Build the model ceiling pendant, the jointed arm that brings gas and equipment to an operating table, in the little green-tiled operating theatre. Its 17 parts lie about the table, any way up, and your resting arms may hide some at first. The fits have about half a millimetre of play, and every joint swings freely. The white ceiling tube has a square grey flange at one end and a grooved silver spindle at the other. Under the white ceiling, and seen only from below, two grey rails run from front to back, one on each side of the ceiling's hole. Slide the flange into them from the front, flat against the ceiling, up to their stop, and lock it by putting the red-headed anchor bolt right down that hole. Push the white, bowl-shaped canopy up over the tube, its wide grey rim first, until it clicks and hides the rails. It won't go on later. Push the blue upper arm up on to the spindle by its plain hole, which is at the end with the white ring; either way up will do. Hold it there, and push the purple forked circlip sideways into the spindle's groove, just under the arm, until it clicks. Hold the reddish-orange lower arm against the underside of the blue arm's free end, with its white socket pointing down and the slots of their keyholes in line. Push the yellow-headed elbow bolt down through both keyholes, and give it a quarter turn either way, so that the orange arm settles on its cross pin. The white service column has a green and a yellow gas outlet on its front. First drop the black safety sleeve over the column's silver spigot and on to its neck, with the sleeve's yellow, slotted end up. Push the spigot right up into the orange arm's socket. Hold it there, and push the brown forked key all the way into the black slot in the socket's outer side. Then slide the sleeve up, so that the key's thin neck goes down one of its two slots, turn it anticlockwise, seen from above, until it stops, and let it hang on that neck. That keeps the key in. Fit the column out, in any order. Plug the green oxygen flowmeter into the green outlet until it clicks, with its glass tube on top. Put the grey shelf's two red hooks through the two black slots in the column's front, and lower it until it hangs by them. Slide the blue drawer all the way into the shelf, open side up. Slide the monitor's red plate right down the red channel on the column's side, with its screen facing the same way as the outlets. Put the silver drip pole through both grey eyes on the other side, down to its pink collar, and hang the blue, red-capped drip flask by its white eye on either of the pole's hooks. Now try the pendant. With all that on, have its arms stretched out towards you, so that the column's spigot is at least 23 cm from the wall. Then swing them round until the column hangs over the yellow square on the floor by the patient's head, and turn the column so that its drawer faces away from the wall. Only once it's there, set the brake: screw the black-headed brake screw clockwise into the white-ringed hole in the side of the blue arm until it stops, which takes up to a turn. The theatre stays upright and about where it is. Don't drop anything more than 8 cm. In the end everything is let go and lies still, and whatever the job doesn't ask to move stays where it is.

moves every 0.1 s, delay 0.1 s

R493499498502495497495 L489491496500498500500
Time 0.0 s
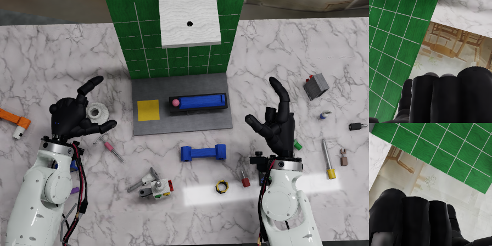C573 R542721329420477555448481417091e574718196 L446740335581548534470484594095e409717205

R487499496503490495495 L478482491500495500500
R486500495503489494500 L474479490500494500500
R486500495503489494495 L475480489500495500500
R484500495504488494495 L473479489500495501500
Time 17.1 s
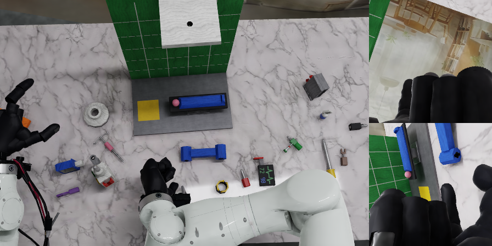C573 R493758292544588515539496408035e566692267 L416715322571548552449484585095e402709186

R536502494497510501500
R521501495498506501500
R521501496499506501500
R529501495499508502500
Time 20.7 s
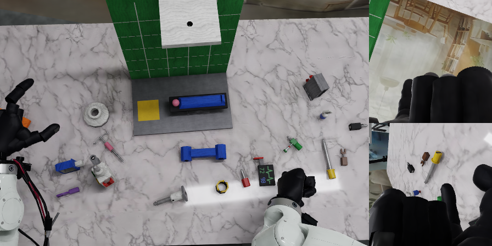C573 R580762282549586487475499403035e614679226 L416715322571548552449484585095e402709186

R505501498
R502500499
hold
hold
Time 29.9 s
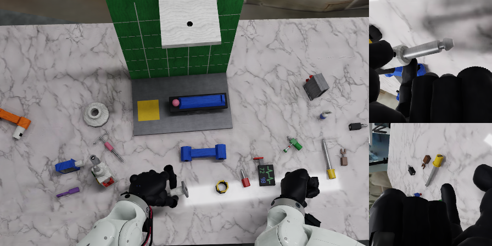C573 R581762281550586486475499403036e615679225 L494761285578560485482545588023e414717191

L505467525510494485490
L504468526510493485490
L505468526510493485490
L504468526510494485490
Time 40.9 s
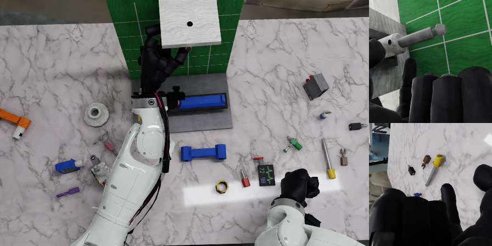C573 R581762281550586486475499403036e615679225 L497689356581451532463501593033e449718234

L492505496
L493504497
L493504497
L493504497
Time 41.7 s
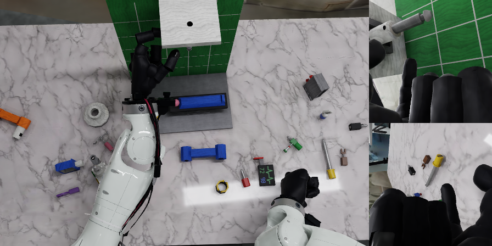C573 R581762281550586486475499403036e615680225 L493692354581451532463501593033e446720231

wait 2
R489499510504501502500
R477498519507501504500
R470497525508500506500
R483498516505500504500
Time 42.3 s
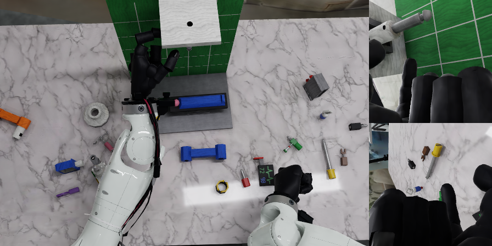C573 R573761287545589492474505404036e612684227 L493692353581451532464501593033e446720231

R484497516506501504496e491516498
R478497520508502505500e487523498
R471497523508502506500
R483498514504502504500
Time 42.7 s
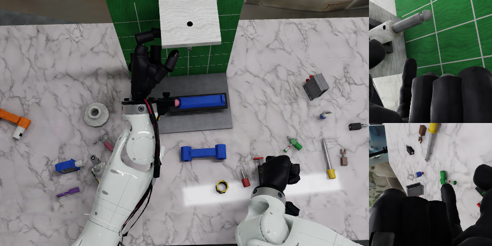C573 R565760294539592500472512405036e608691228 L493692353581451532464501593033e446720231

R483496515505503505500
R478494520508505506500e482524497
R472492524509505507500e476530494
R475495521508508509495
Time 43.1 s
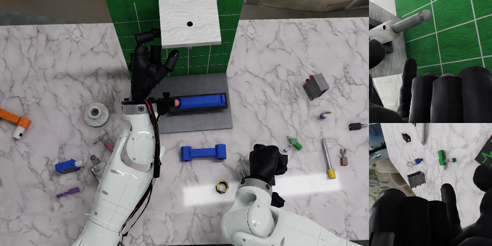C573 R556757301532595507466518408036e601698229 L493692353581451532464501593033e446720231

R474493522509510509495
R482494516507507507500e474524494
R484495514506509507500e471525489
R486497512505514509500
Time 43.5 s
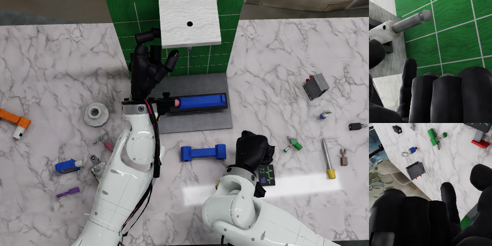C573 R547755308522596515453524415030e589708228 L493692353581451532464501593033e446720231

R485499511505516510495
R490501509504516509495e461522491
R494505503502517509500e458522484
R498511496499518509500
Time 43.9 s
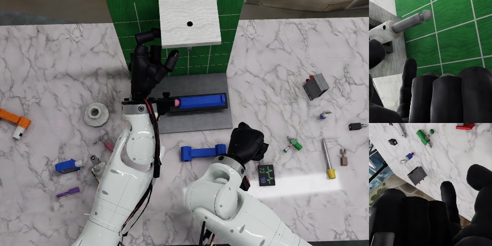C573 R542754312512598517433521429025e575716225 L493692353581451532464501593034e446720231

R501515491497519508500
R500516488497518507500e459513483
R500519483496517507500e456512477
R501521479494515506500
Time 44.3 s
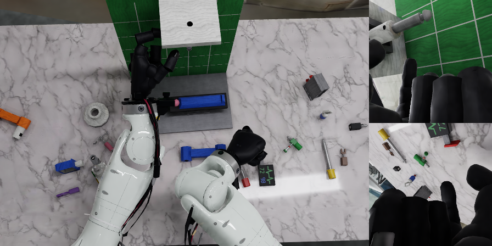C573 R541760308505599511416511447025e561721220 L493692353581451532464501593034e446720231

R503516484495511504500
R501512488496508503500e472502486
R500511489496507502500e470502485
R500511488496506502500
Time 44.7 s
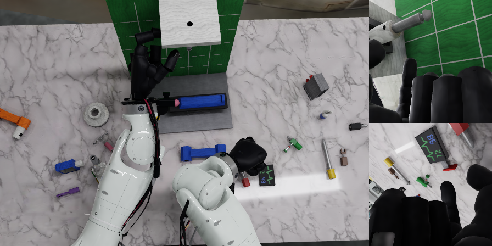C573 R541765302502600505409504458025e551723214 L493692353581451532464501593034e446720231

R501508491497505501500
R501506493498504501500e478499490
R500506494498504501500e474498488
R500508491497504502500
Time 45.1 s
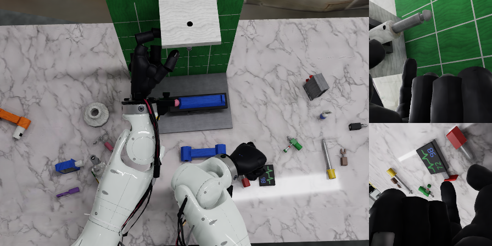C573 R542767300501600502407501463025e543723210 L493692353581451532464501593034e446720231

R501507492498503501500
R500504495e479496492
R500502497e480496493
R500503497
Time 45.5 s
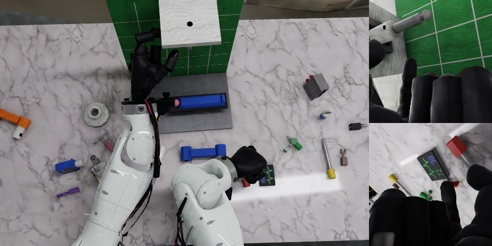C573 R541768298500600501406500465025e538722208 L493692353581451532464501593034e446720231

R501501499
hold
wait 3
R500509500500502500500
R500517500
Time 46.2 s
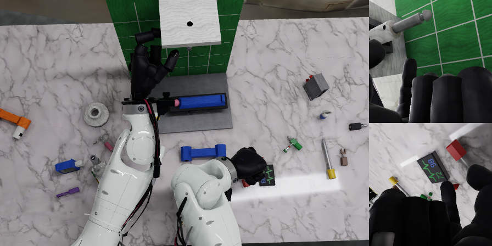C573 R542770298500600500406500467025e535721207 L493692353581451532464501593034e446720231

R500518500500502501500e486497499
R500514500e484496498
R499512497
R501510497500502500500
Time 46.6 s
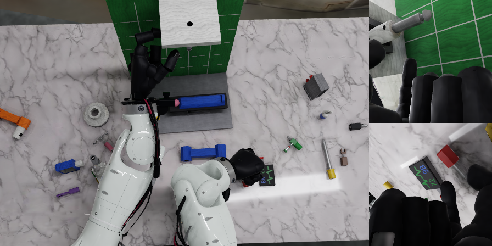C573 R542775298499600501405500468025e532721207 L493692353581451532464501593034e446720231

R500508499
R500508500
R500507501
R501505501500501500493
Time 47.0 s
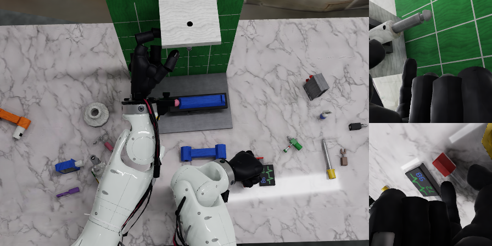C573 R542779298499600501405500469025e532721208 L493692353581451532464501593034e446720231

R501504500500501500493e496499500
R500503500500501500492e496499500
R499504499500500501495
R500503499500500501487
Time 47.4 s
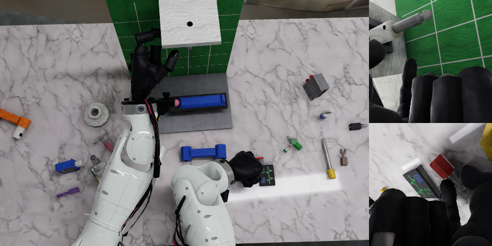C573 R541780298499600501405499470012e531720208 L493692353581451532464501593034e446720231

R501501500500500500489
hold
hold
hold
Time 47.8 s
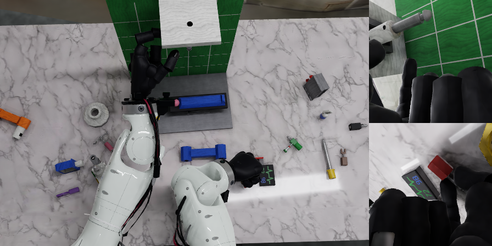C573 R542780298499600501405499470006e531720208 L493692353581451532464501593034e446720231

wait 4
R500489500
R500478500
R499471501
R499471500
R498482500
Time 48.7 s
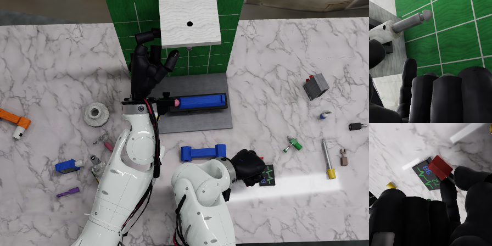C573 R542771298500600500405500470006e530720207 L493692353581451532464501593034e446720231

R498494501
hold
hold
R499492501502494495499 L490501489502503506500
R500484503503488491499 L481502477503506513500
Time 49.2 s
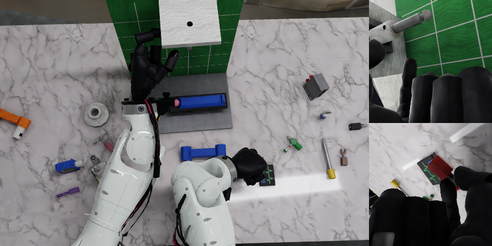C573 R542768298502600502405502468006e530720205 L492692352583453530466499594034e443720229

R500487502502490493499 L482503481502504511500
R500485502502490492499 L482502480502504512500
R501481504503487489499 L481502475503506515500
R500479504504485487499 L479502473505507517500
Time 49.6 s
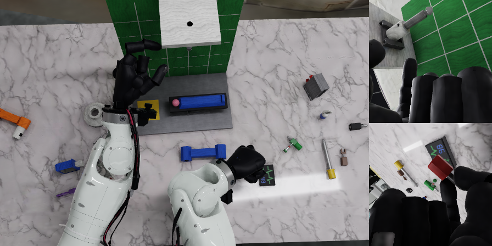C573 R543762299514599506413516453006e534721201 L485693343592469522474490596034e430721223

R500480503504485487499 L483501473505508517500
R498481503503484488499e525503489 L488500475505508517500
R498482503502484488499e527502491 L491499476506508517500
R498482503502484487499 L494498477507509517500
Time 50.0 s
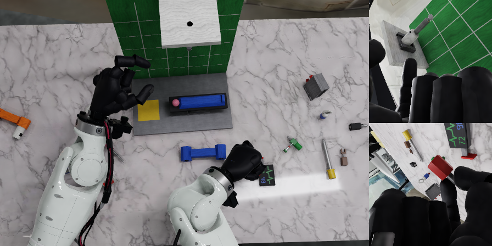C573 R543754301530594516430533437006e542721197 L480693332599490509489479597034e415718218

R497484502502485487499 L496498478507509516500
R497486501502485487499 L498497479508509515500
R496487502502485486499 L500498479509509515500
R496488501502485486499 L502498481510508515500
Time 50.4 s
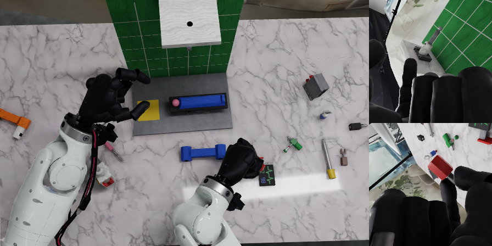C573 R542748302543586526452547425006e553721194 L480693323599512496508469595034e404713217

R496489501501485487499e531498499 L504497482511508514500
R496490501501486486499e533497502 L505497482512508513496
R495488502502485486499 L506499482513508513500
R493489502501485486499 L507501483513507512500
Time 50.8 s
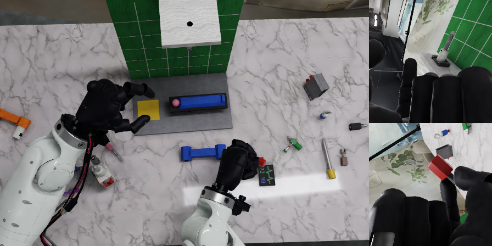C573 R541744303553576538479555419006e564720194 L482692316594533488526457587034e399709218

R495490501501486486499 L508501484514507511500
R494491500501486486499e532492506 L508503484515506511500
R494492500501485486499e535490509 L508504484515506511500
R493491501502485486499 L508506484515505510500
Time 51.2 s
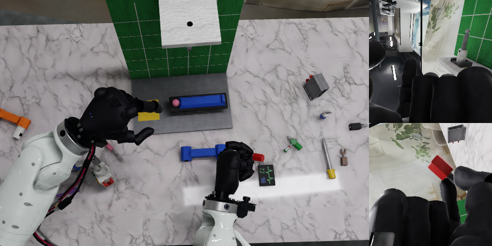C573 R540741303558564550506558419006e575717195 L485694309585551489541446574034e396707219

R493491501502486486499 L507507484515504510500
R493492501502486486499 L506511483515504510500
R492492501502485486499e531486514 L506514483516503510500
R492493500503486486499e531485518 L505518483515502509500
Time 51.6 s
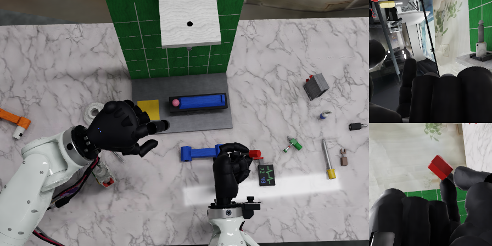C573 R537738303558550564534556425006e586712198 L487698303576565499554439558034e395706217

R492492501503486486499 L504521483515502509500
R491494500503486486499 L503525483515502509500
R491493500504486486499 L502526483515502509500
R490495500504486486499e522483518 L501516489508501505500
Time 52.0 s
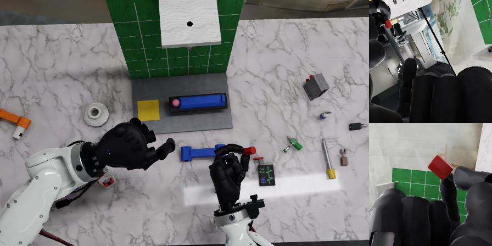C573 R534735303553535577559551437006e596706204 L488708297566574513564436542034e393706214

R491495501504486486499e522482521 L501505496
R490494501505486486499
R489495500506487486499
R488495500507487486499
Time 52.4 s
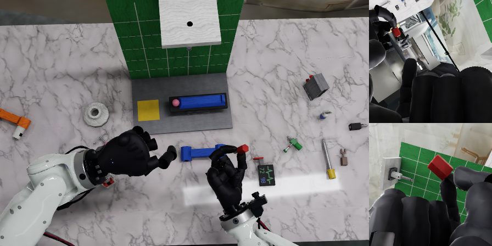C573 R531733303544520588577542452006e604697216 L488709296565575514565436541034e392705212

R486496500507486485499
R486496500508486485499
R486496500508486485499
R486496501509486485499
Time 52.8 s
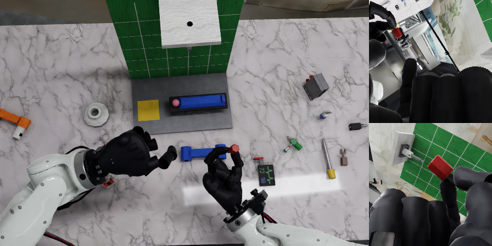C573 R526731303529503596591529471006e606685238 L489709296565575514565436541034e393705212

R485496501510487486499
R485496500511488486499
R485497500512489485499
R484497500512489486499e469477541
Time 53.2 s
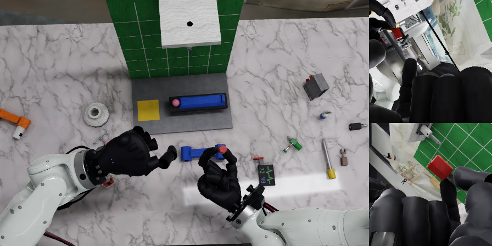C573 R520729303512483598598515490006e598675257 L489709296565575514565436541034e393705212

R484497501513490487499e468480536
R482497501514490486499
R481497501514491486499
R481497500513493488499
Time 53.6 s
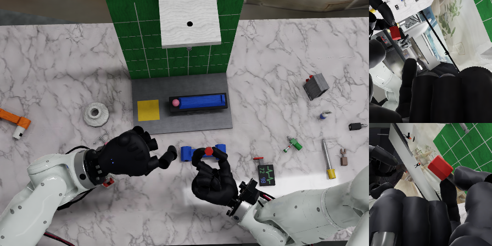C573 R513728304495464593600497504006e587669269 L489709296565575514565436541034e393705212

R482497500512495491499
R485497500509496493499e474492516
R488497500507497494499e474491515
R490498500506497495499
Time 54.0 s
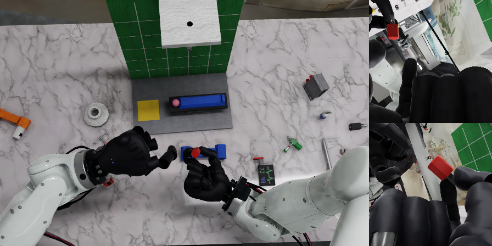C573 R506726304486452587599486509006e579666274 L489709296565575514565436541034e393705212

R492500500505498496499
R493500500505498496499e481496508
R492499500505498496499e477495509
R492499500505498496499
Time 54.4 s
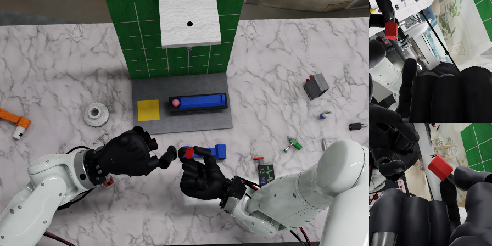C573 R503726304481447583598480510006e573664277 L489709296565575514565436541033e393705212

R494500500504499497499
R497500500
Re493498502
Re494498502
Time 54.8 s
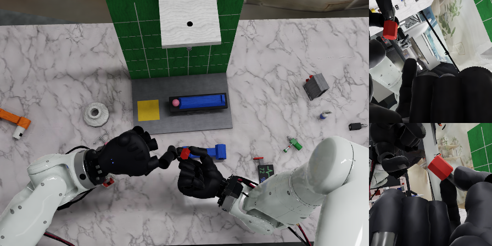C573 R502726304479445581597478510006e569664278 L489709296565575514565436541033e393705212

hold
hold
hold
R496500500502499498499
R492499500504498497499
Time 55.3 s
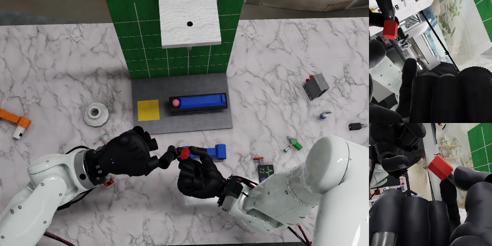C573 R501726304478444580597477510006e568663279 L489709296565575514565436541033e393705212

R491498501506498497499
R492498501505499497499
R492499500505499497499e485496504
R492498500505499497499e483496504
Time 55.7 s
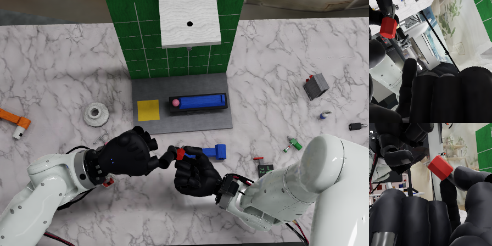C573 R498725304475440576596472510006e565663280 L489709296565575514565436541033e393705212

R493499500504498497499
R497499501
hold
hold
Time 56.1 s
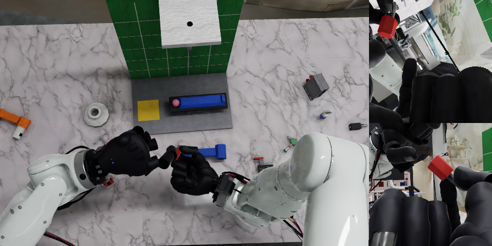C573 R496725304472438573595470510006e562662280 L489709296565575514565436541033e393706212

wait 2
L505508500
L509514501500500501500
L510515500
L506507500
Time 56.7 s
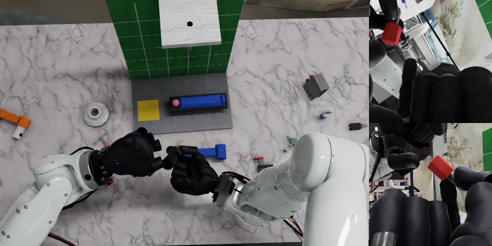C573 R496725304472438573595470510006e562662280 L491713296564575514565436541033e394707213

L505506500
L505507501
L505508501500500501500
L504507501
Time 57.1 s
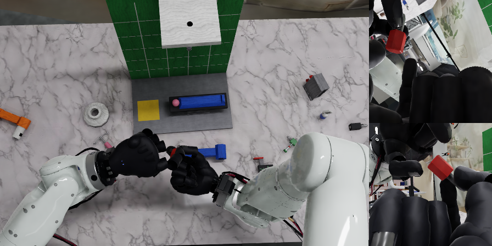C573 R496725304472438573595470510006e562662280 L493716296564575514566436541033e396708213

L503505501
L504505500
L504505500
L503505500
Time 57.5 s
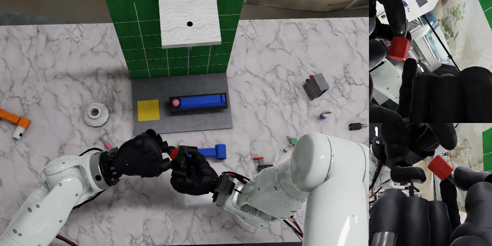C573 R496725304472438573595470510006e562662280 L495718297564576514566437541033e397709214

L501502500500499500468
L501500500500499500468
L500500500500500500489
L500500500500500500489
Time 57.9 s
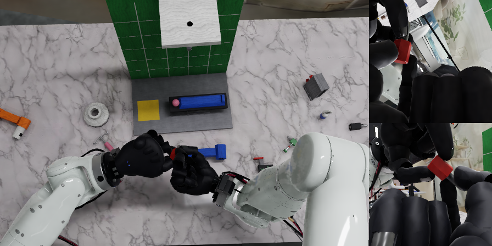C573 R496725304472438573595470510006e562662280 L495719297564576515566437541016e397709214

L500500500500500500489
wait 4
R500500500500500500522
R500500500500500500522
R500500500500500500512
hold
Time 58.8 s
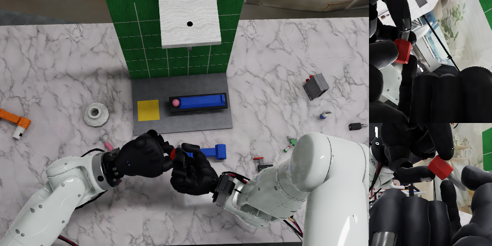C573 R496725304472438573595469510019e562662280 L495719297564576515565437541016e397709214

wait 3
R503505494
R505511487
R504510490
R504508492
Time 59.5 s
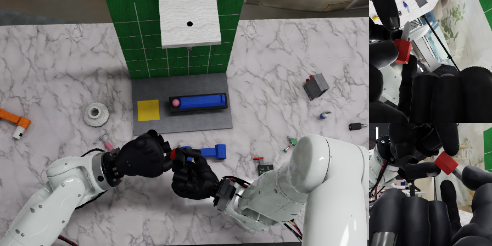C573 R497727301472438573595470511019e562664280 L495719297564576515565437541016e397709214

R505507492
R505509491
R504508493
R503506495
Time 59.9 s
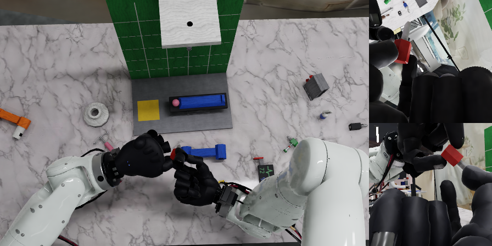C573 R498730297472438573595470511019e562667279 L495719297564576515565437541016e397709214

R504505495
R504505495
R503506495
R503505496
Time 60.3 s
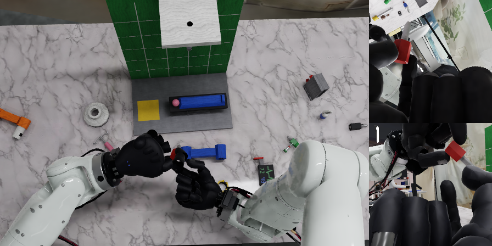C573 R499732295472438573595470511019e563669279 L495719297564576515565437541016e397709214

R502502498
hold
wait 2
L500481511495496499490
L500462522490491497490
